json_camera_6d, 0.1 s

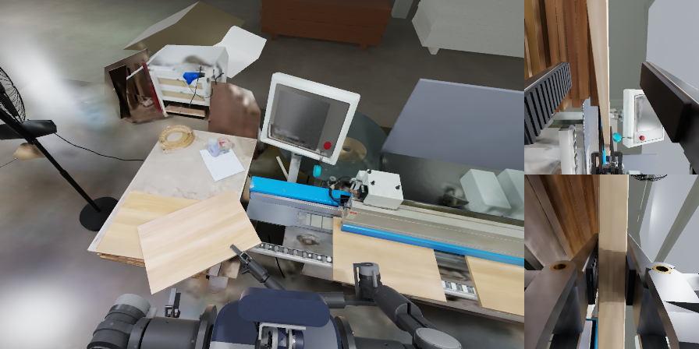R -134 351 1194, -74 -53 41, 2 -63 -78, 15. L -362 497 1064, -3 -78 63, 2 -63 -78, 58. Camera 1288, 2 -63 -78
{"right": {"position": [-0.134, 0.351, 1.194], "rotation": [-0.669, 0.572, -0.474, 0.015, -0.627, -0.779], "gripper": 0.015}, "left": {"position": [-0.362, 0.497, 1.064], "rotation": [-0.999, 0.008, -0.037, 0.024, -0.626, -0.779], "gripper": 0.058}}

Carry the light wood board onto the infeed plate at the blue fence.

{"right": {"position": [-0.135, 0.349, 1.192], "rotation": [-0.667, 0.567, -0.484, 0.027, -0.631, -0.776], "gripper": 0.000}, "left": {"position": [-0.362, 0.493, 1.067], "rotation": [-0.999, 0.013, -0.031, 0.016, -0.626, -0.779], "gripper": 0.060}}
